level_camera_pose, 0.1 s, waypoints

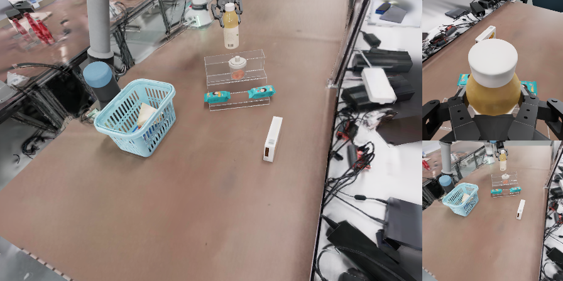R 36 441 1042, 16 64 -75, -98 0 -20, 61. Camera 759, -9 76 65, 99 11 0
R509610511516564425402500480061

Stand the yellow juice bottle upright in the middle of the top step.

R509614510514564424402499481041
